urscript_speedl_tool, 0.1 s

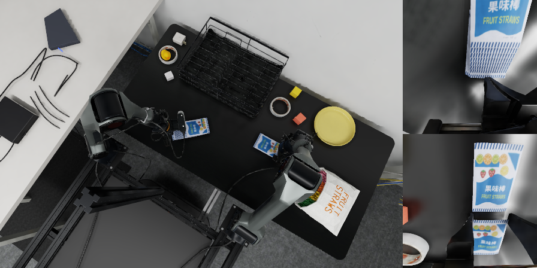R 341 1061 147, -2 100 -4, -49 -4 -87, 72. L -148 1063 236, 8 100 2, 16 0 -99, 0. Camera 1081, 0 98 21, 100 0 0

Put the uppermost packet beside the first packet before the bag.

speedl(in_tool([0.000, 0.000, 0.000, 0.00, 0.00, 0.00]), a=5) # right
rq_move(82) # right
speedl(in_tool([0.000, 0.000, 0.000, 0.00, 0.00, 0.00]), a=5) # left
rq_move(255) # left
